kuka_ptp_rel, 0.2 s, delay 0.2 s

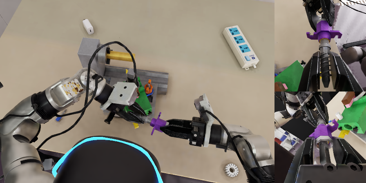R joints -41 -65 31 0 84 45 61, 242 -54 167, -6 99 -15, 70 -7 -71, 28. L joints -60 52 -35 -13 -46 38 -62, 248 10 164, -11 -85 -52, -99 12 2, 16. Camera 46 -38 710, 44 13 -89, 28 -96 0

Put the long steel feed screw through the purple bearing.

R: GRIP(0.0)
L: PTP_REL {A1 -0.52, A2 -1.04, A3 -0.35, A4 -0.25, A5 -0.09, A6 0.86, A7 1.02}
L: GRIP(0.0)
